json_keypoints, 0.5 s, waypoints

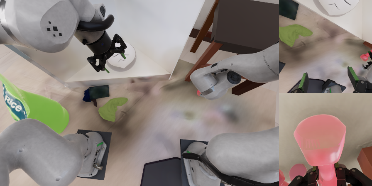R 488 -418 33, 37 -8 -93, 22 97 1, 36. L 345 146 418, 4 -20 -98, 70 -69 17, 87. Camera 63 7 824, 36 6 -93, 9 -100 -3
{"right": {"points": [443.7, -408.3, 143.9, 481.7, -444.9, 32.6, 494.2, -390.7, 33.0]}, "left": {"points": [339.1, 170.4, 535.1, 382.0, 109.4, 426.9, 307.1, 183.5, 408.4]}}

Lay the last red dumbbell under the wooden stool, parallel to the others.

{"right": {"points": [443.2, -409.7, 144.0, 484.4, -432.1, 32.9, 490.0, -407.7, 32.8]}, "left": {"points": [339.2, 170.4, 535.1, 381.7, 109.7, 426.8, 307.3, 183.3, 408.4]}}
